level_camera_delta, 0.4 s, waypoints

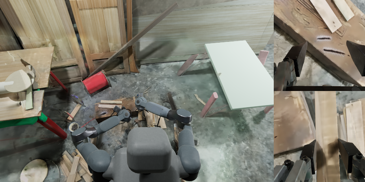R 26 1413 708, 1 94 34, 100 0 -3, 33. L -168 1413 667, -21 82 53, 61 -32 73, 59. Camera 1604, -1 85 53, 100 1 0

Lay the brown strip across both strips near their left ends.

R499499501500500500467 L580490448513541524501
